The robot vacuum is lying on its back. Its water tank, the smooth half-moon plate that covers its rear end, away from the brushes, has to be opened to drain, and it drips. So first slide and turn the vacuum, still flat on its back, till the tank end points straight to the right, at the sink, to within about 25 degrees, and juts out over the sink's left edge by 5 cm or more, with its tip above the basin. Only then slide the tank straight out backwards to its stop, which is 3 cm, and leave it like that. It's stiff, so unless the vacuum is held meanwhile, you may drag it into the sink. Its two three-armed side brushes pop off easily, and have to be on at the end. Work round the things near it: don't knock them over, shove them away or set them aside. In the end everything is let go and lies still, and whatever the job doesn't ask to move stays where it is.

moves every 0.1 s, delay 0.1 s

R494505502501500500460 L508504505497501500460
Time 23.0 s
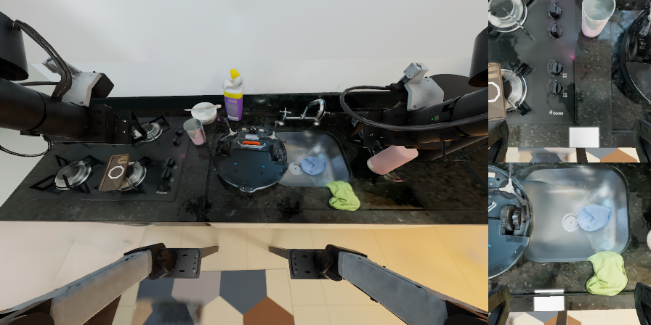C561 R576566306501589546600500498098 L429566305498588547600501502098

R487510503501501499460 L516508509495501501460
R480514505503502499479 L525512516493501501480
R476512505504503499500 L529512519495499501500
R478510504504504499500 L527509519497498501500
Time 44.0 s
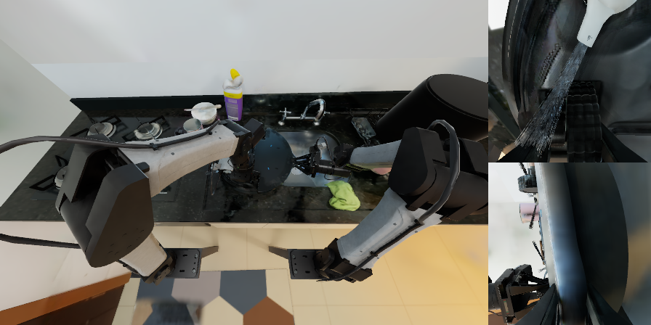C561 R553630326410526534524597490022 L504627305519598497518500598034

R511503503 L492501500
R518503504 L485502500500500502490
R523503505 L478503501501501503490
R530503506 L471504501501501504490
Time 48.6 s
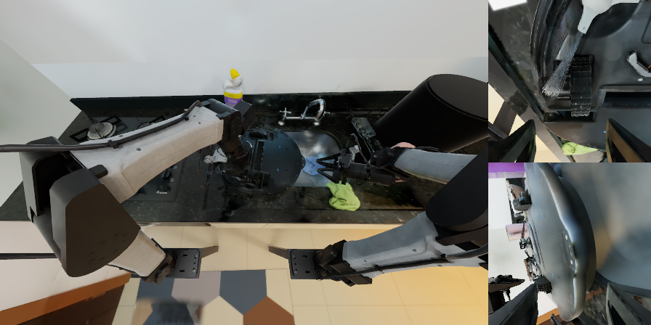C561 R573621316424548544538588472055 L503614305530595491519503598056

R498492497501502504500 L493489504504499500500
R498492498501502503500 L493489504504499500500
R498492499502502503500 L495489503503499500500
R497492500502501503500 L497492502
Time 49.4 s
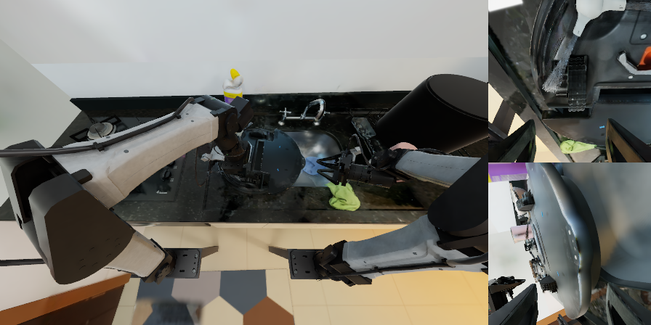C561 R573619315424545546535589471055 L501611306530595494519500598056

hold
hold
hold
hold
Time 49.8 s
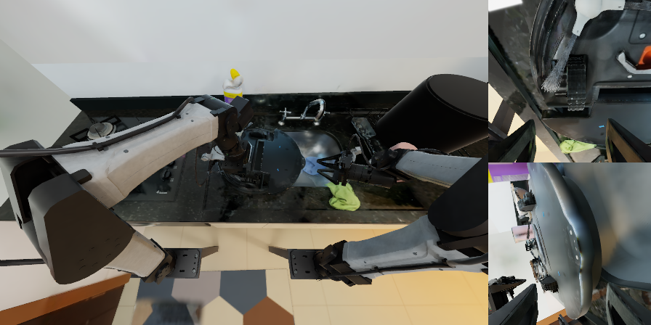C561 R573619315424545546535589471055 L501611306531595494519500598056

hold
hold
hold
hold
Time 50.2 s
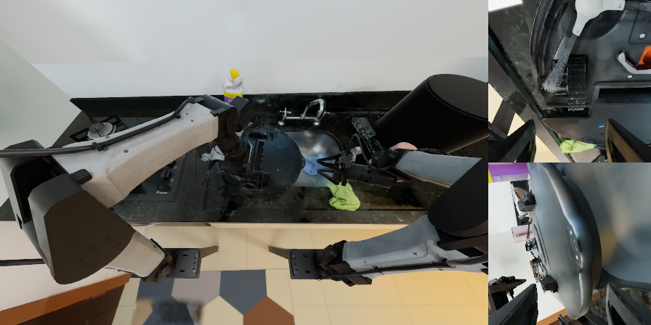C561 R573619315424545546535589471055 L501611306531595494519500598056

hold
hold
hold
hold
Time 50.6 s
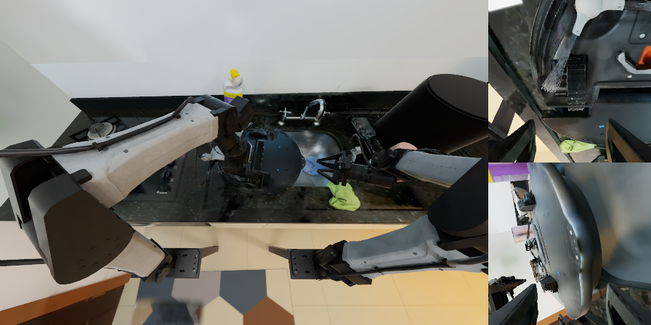C561 R573619315424545546535589471055 L501611306531595494519500598056

done
